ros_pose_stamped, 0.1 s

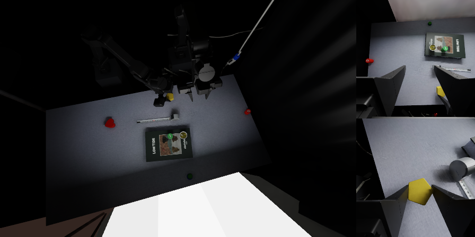R 308 116 47, 25 52 -82, 90 -43 0, 42. L 428 236 234, 51 -2 -86, -5 -100 -1, 61. Camera 695 75 914, -27 6 -96, 23 97 0
right_pose: {position: {x: 0.3077, y: 0.1165, z: 0.0470}, orientation: {x: -0.807, y: -0.507, z: -0.256, w: 0.163}}
right_gripper: {position: 0.0425}
left_pose: {position: {x: 0.4281, y: 0.2363, z: 0.2344}, orientation: {x: 0.965, y: -0.023, z: 0.263, w: 0.003}}
left_gripper: {position: 0.0612}

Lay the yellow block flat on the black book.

right_pose: {position: {x: 0.3172, y: 0.1094, z: 0.0776}, orientation: {x: -0.807, y: -0.507, z: -0.256, w: 0.163}}
right_gripper: {position: 0.0320}
left_pose: {position: {x: 0.4280, y: 0.2363, z: 0.2344}, orientation: {x: 0.965, y: -0.023, z: 0.262, w: 0.003}}
left_gripper: {position: 0.0624}
